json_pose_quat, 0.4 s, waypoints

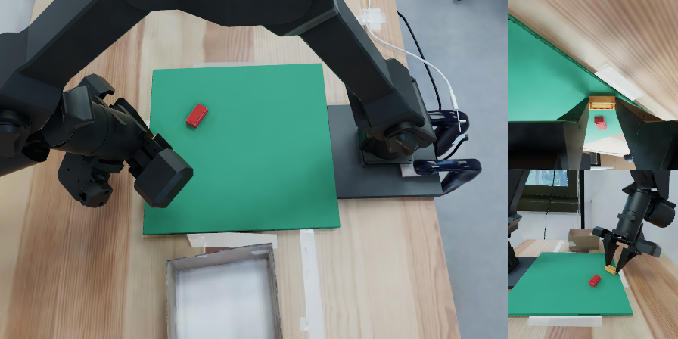R 306 -2 16, -32 -28 -90, 67 -74 -1, 26. Camera 178 279 574, 0 -40 -92, -100 2 -1
{"arm": {"position": [0.306, -0.002, 0.016], "rotation": [0.076, 0.910, 0.353, -0.205], "gripper": 0.026}}

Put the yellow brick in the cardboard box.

{"arm": {"position": [0.305, -0.001, 0.038], "rotation": [0.084, 0.925, 0.334, -0.159], "gripper": 0.000}}
